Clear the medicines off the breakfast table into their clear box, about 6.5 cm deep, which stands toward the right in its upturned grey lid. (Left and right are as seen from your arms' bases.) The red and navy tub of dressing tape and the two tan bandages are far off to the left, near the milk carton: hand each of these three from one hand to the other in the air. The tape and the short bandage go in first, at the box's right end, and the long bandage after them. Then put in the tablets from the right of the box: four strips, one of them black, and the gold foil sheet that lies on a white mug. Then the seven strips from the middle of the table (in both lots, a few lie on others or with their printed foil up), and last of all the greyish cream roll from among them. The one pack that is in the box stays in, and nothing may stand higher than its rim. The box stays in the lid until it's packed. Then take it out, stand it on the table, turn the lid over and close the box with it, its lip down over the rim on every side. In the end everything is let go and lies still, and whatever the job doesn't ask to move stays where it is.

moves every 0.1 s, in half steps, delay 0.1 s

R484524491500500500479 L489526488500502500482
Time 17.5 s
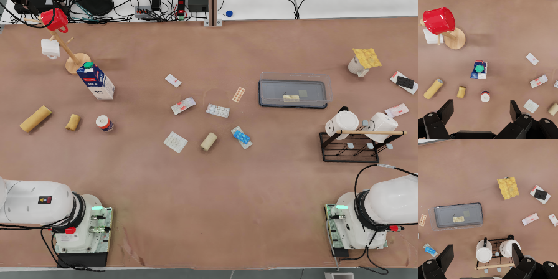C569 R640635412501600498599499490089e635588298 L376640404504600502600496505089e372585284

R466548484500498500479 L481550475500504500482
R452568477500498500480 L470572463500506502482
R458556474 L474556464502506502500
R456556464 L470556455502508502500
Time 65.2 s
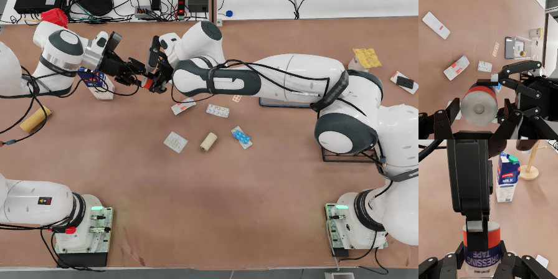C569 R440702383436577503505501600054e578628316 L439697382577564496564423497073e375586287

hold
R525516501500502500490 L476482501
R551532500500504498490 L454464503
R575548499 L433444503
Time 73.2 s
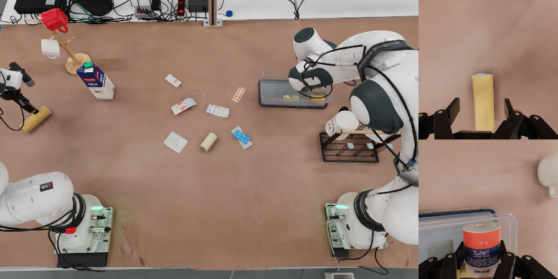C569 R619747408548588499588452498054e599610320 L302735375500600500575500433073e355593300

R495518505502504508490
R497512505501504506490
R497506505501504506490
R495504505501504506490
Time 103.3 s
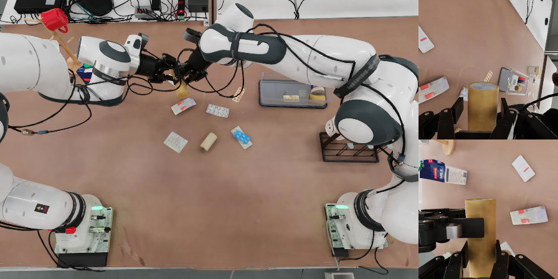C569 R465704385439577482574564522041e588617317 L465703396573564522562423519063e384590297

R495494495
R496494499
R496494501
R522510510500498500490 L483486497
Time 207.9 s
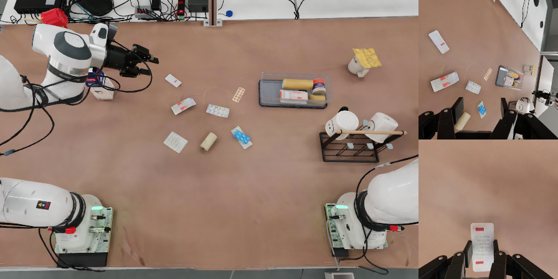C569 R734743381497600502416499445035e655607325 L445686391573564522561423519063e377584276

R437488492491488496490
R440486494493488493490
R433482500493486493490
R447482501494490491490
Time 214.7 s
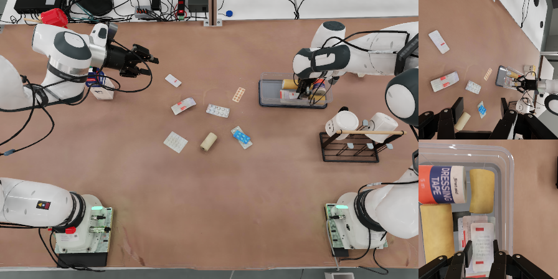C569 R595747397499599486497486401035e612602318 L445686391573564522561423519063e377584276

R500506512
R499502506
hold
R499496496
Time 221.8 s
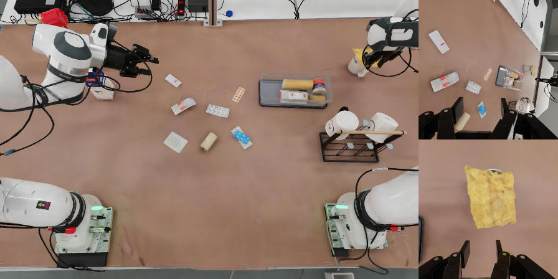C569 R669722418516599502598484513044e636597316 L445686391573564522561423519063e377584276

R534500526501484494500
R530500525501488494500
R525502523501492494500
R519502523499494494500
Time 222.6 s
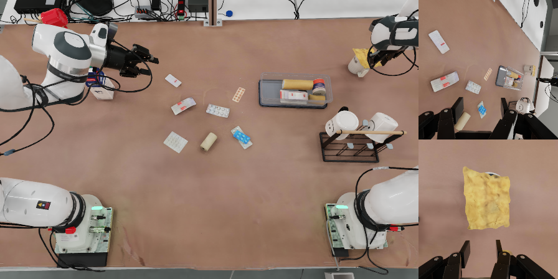C569 R672721419516599504597483520044e637597316 L445686391573564522561423519063e377584276

R513508514
R508508509
R503506504
hold
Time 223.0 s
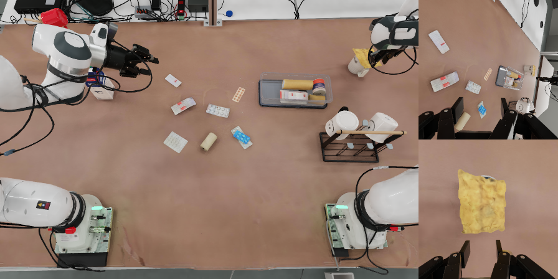C569 R674722422518598504596481522044e638598318 L445686391573564522561423519063e377584276

R497496496
R497494495
R497494495
R497494495
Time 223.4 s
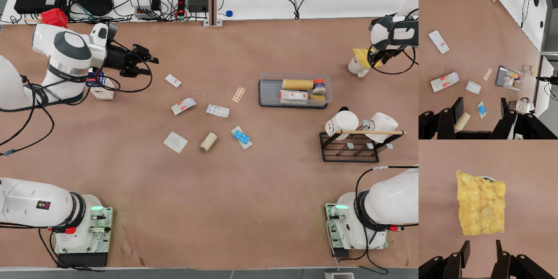C569 R674723422519598504596481522044e638599319 L445686391573564522561423519063e377584276

R497494495
R497494495
R497494495
R497496495
R497496496
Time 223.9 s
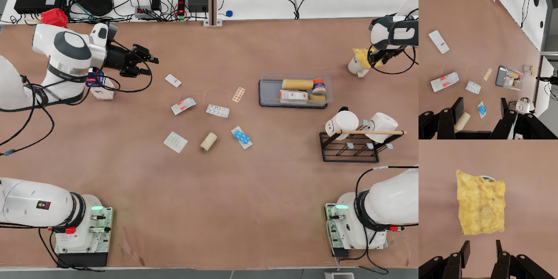C569 R674722422519598504596481521044e638599319 L445686391573564522561423519063e377584276

R497498496
R497500495
R497502495
R499504494
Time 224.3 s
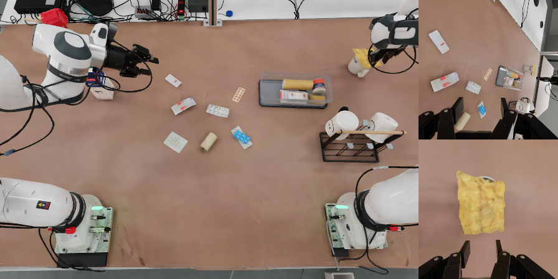C569 R674722422519598504596481521044e638598318 L445686391573564522561423519063e377584276

R499502496
R499502496
hold
hold
hold
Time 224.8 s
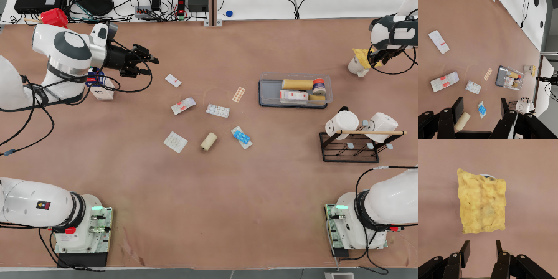C569 R674722421518598503596481521044e638598318 L445686391573564522561423519063e377584276

hold
hold
hold
R501500504502500500540
R501500504502500500540
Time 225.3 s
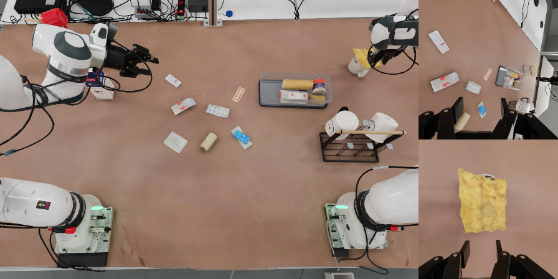C569 R674722421518598503596481521044e638598318 L445686391573564522561423519063e377584276

R500500502502500500540
R502502502500500500531
R502500500500500500519
R502500500500500500506
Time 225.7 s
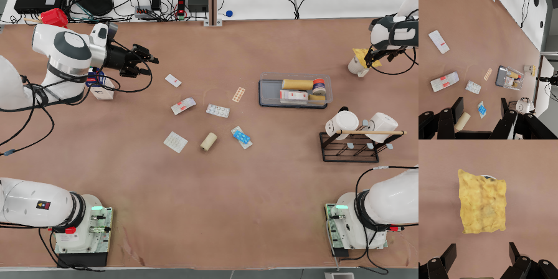C569 R674722422518598504596481521085e638598318 L445686391573564522561423519063e377584276

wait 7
R498516509
R495532515
R494546522
R495558526
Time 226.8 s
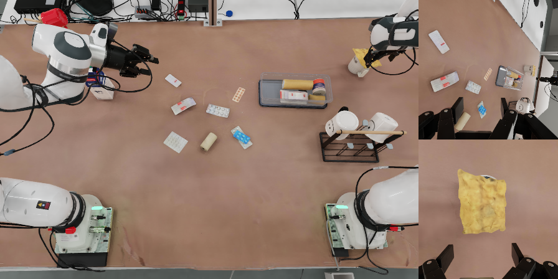C569 R674723422519598504596481521089e637598318 L445686391573564522561423519063e377584276

R497564525
R499562523
R499546523
R502534522
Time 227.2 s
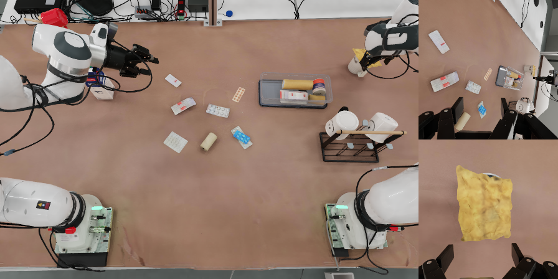C569 R674730422519598504595480522089e637601322 L445686391573564522561423519063e377584276

R505526524
R509520525
R513518526499504506500
R518518527498500509500
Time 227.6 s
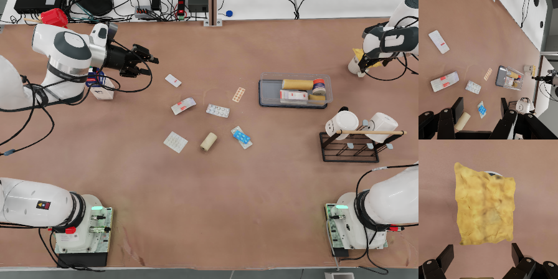C569 R674732422520598504595480523089e637602323 L445686391573564522561423519063e377584276

R518518529498496513500
R514520528495492515500
R508522527496490519500
R501522524494490520500
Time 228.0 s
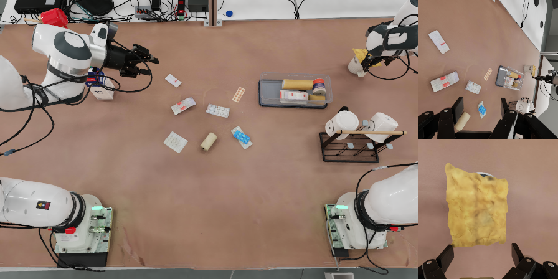C569 R677732424517598504595482524089e639603324 L445686391573564522561423519063e377584276

R496522521494492522500
R494520520492494522500
R492520520492496522500
R492520520493496524500
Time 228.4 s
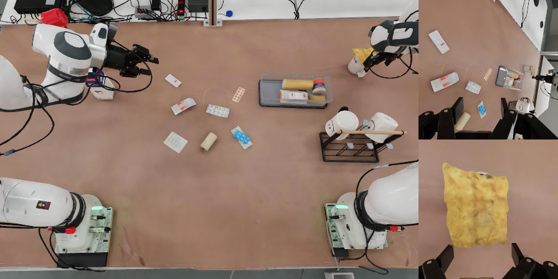C569 R678733424511599503596488527089e642604325 L445686391573564522561423519063e377584276

R490520520493496524500
R492520520496498519500
R492518520497498515500
R488516521498498513500
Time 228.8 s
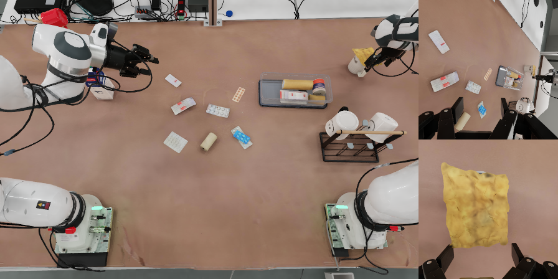C569 R679734424506600501596495527089e644605327 L445686391573564522561423519063e377584276

R486514519498498513500
R485512517498498513500
R493510518498498509500
R501508514
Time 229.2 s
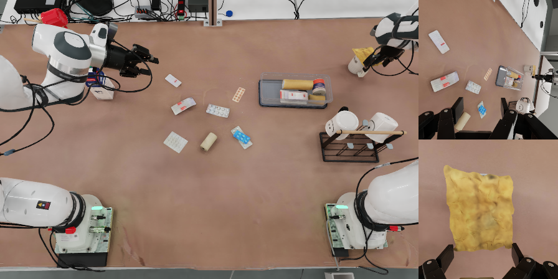C569 R677735425502600500596498528089e645607328 L445686391573564522561423519063e377584276

R502504510
R499502504
hold
R497496496
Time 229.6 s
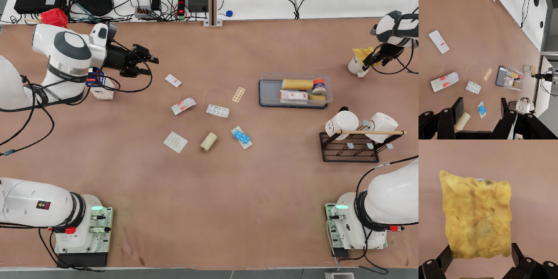C569 R677737427500600499596500528089e646609330 L445686391573564522561423519063e377584276

R499496496
R499496496
R499496496
R499496496
R499496496
R499496496
R499496496
R499496496
R499496494
R499496494
R499498494
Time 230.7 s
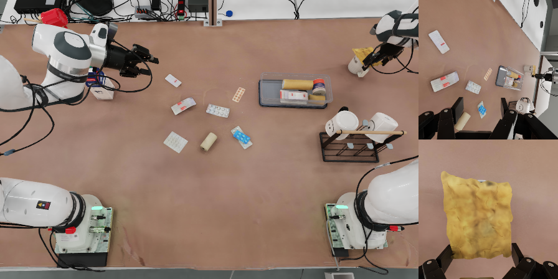C569 R677736427500600500596500529089e646609329 L445686391573564522561423519063e377584276

R499500494
R499502494
R499502496
hold
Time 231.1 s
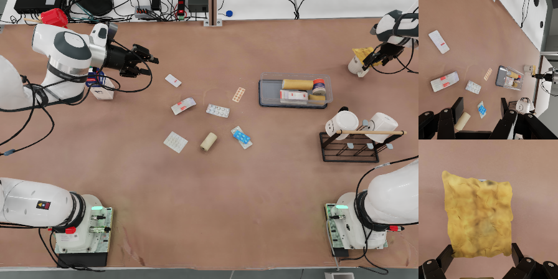C569 R677736427500600499596500529089e646608329 L445686391573564522561423519063e377584276

hold
hold
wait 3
R504500501502500500460
R504500499502500500460
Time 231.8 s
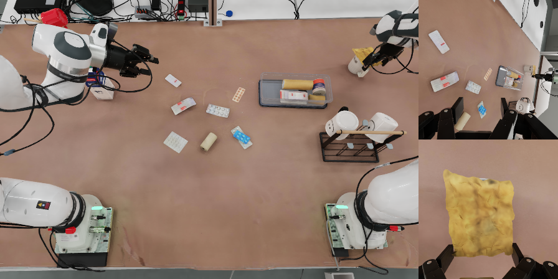C569 R677736426500600499596500529088e646608329 L445686391573564522561423519063e377584276

R502500502502500500460
R500502500500500500460
R500502502500500500460
R500502502500500500460
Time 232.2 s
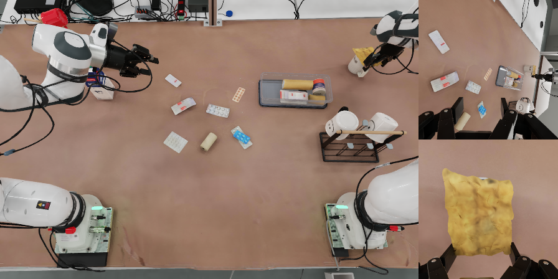C569 R677736426500600499596500528082e646608329 L445686391573564522561423519063e377584276

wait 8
R496470501
R494440501500496500490
R467430490500482500490
R444428477498468500490
R447446472498470500490
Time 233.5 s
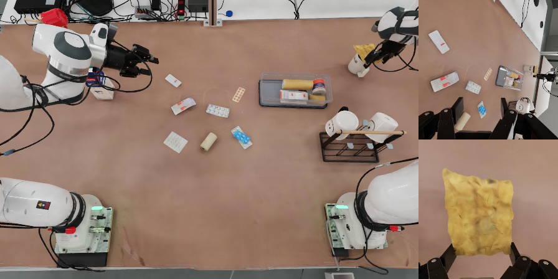C569 R675731428500600501595500532082e645606327 L445686391573564522561423519063e377584276

R435472460496462499490
R429490451495454497490
R448498458495462497490
R441500459497460496490
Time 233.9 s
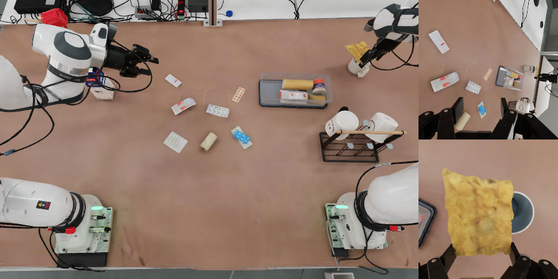C569 R665726424499600500588501548082e642602322 L445686391573564522561423519063e377584276

R437498460499454496490
R452496467499462496490
R444494465499460496490
R437494464501454496490
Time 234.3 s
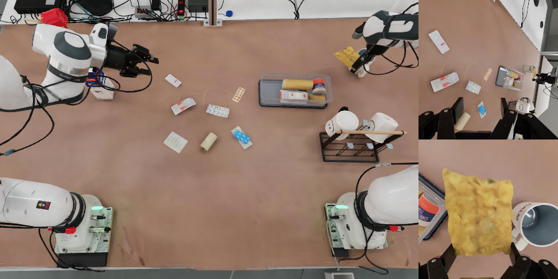C569 R655728420499600499577502563082e640599320 L445686391573564522561423519063e377584276

R453492469502462498490
R444494467502460498490
R437494464501454496490
R453492471501462496490
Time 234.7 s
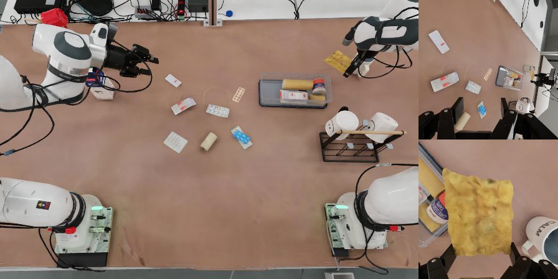C569 R645728417498600499564502577082e638597317 L445686391573564522561423519063e377584276

R444494467501460496490
R437494464501454496490
R455492470501462496490
R446492468501460496490
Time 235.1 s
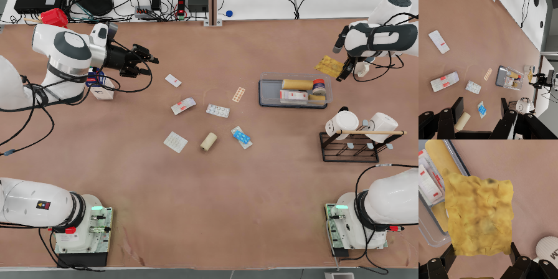C569 R636729413498600499548501588082e635596315 L445686391573564522561423519063e377584276

R440492467501454496490
R454492473501462496490
R452494473501462496490
R452494473501462496490
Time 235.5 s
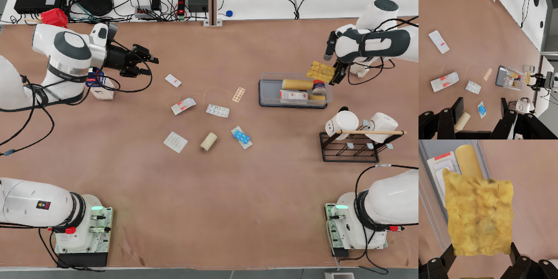C569 R627730410499600499533502595082e634595313 L445686391573564522561423519063e377584276

R454496475502462498490
R458498476504466497490
R467502480503470495490
R476506482503474495490
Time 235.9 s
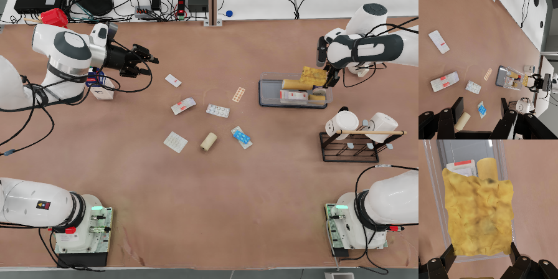C569 R618731406498600499515501599082e632594312 L445686391573564522561423519063e377584276

R485524487501480496490
R492536489501484496490
R499536494502488498490
R502540500502492498490
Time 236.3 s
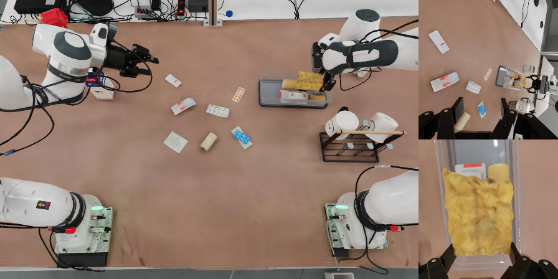C569 R615734404499600499508501600082e631594312 L445686391573564522561423519063e377584276

R503538504502494498490
R503536505500494498490
R504530507500494498490
R504526507501494496490
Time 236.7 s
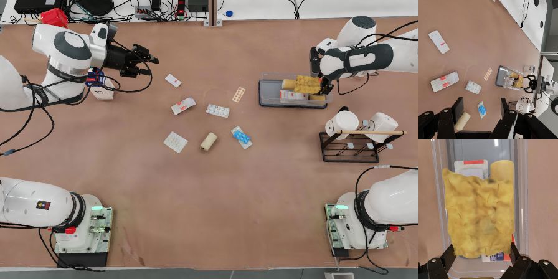C569 R614739403499600499507501600082e631596314 L445686391573564522561423519063e377584276

R504522509501494496490
R504522509
R504522509
R504522509
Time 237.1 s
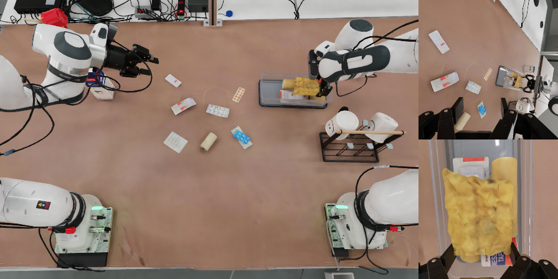C569 R614742403499600499505501600082e631597316 L445686391573564522561423519063e377584276

R504516509
R504510509
R504506509
R504504511
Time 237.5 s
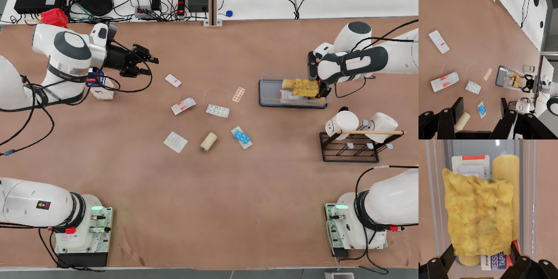C569 R614744403499600499505501600082e631598317 L445686391573564522561423519063e377584276

R504504511
R504504509
R502504510
R502502508
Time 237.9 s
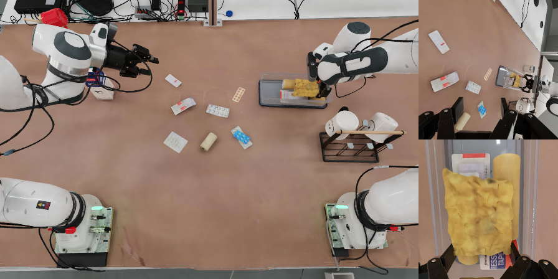C569 R615744403500600500503500600082e631598318 L445686391573564522561423519063e377584276

R501502506
hold
hold
hold
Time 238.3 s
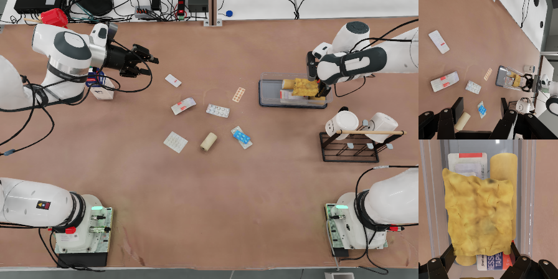C569 R615745404501600500504500600082e631599319 L445686391573564522561423519063e377584276

hold
hold
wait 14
R502498498500500500514
R500498498500500500507
